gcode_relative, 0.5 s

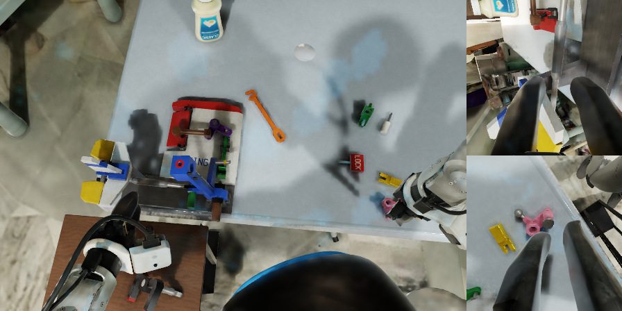R 144 -270 69, -2 -5 -100, -47 88 -3, 20. L 289 142 94, 76 -43 -48, -43 22 -88, 19. Camera 111 33 661, 33 -11 -94, -32 -95 0

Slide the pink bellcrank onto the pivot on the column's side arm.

T1 G91 G1 X0.4 Y0.1 Z-0.2 A0.0 B-0.1 C0.0 S18.4
T2 G91 G1 X0.0 Y0.0 Z0.0 A0.0 B0.0 C0.0 S19.7
